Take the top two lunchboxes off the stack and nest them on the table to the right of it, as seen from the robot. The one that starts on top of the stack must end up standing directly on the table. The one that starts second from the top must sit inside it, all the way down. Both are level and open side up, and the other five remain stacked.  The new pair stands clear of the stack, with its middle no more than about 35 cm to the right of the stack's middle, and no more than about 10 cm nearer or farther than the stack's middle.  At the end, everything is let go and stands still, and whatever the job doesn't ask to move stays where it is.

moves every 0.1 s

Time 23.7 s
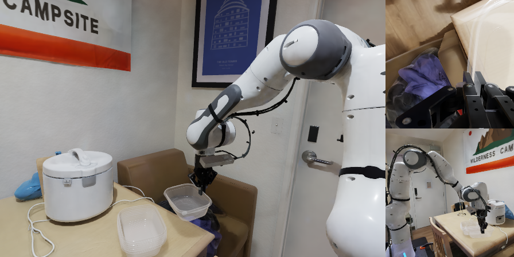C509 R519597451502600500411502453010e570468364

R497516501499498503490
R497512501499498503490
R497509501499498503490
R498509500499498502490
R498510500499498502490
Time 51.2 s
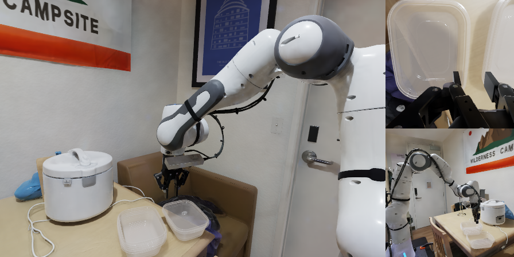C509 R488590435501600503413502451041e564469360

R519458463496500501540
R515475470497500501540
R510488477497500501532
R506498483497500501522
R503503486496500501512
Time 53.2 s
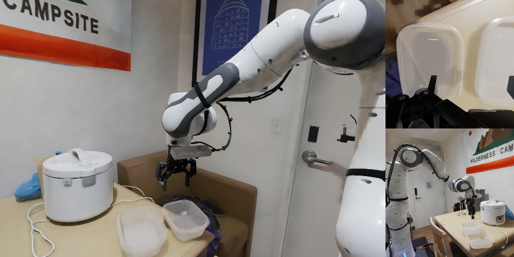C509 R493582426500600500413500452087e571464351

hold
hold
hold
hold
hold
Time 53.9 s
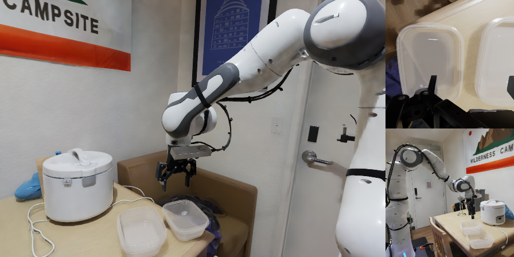C509 R493582426500600500413500452087e571464351

done
